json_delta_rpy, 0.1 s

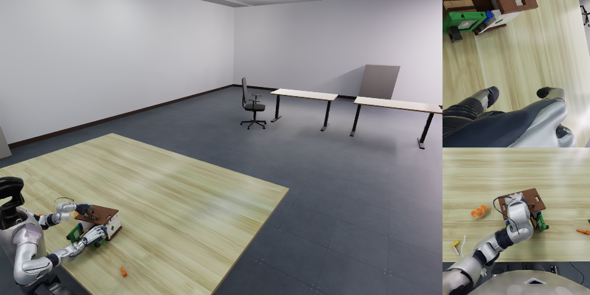R 242 -251 214, 72 29 -63, 69 -20 70, 41, tips -2 69 136, 0 124 134, -12 81 87, -26 81 86, -39 85 77. L 314 1 166, 15 -37 -92, 96 27 5, 13, tips 3 81 132, 3 110 132, 12 82 88, 27 82 88, 40 85 79. Camera -206 -1270 1109, 76 50 -41, 55 -84 0

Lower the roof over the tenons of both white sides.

{"right": {"grip": 0.49}, "left": {"position": {"x": 0.3, "y": 0.5, "z": -1.6}, "rotation": {"roll": 0.2, "pitch": 0.1, "yaw": -0.1}, "grip": 0.00}}
